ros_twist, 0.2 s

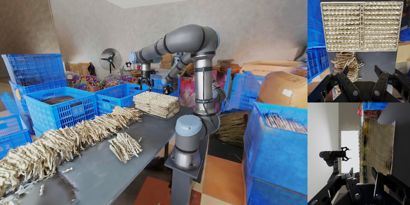R 448 -361 142, 2 100 0, 0 0 -100, 65. L 465 -38 234, 2 0 -100, -100 5 -2, 88. Camera -142 892 524, 47 -82 -33, -87 -50 1

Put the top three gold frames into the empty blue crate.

right_twist: {linear: {x: -0.010, y: 0.037, z: 0.000}, angular: {x: 0.00, y: 0.00, z: 0.00}}
right_gripper: {position: 0.057}
left_twist: {linear: {x: -0.006, y: 0.000, z: -0.063}, angular: {x: 0.00, y: 0.00, z: 0.00}}
left_gripper: {position: 0.088}
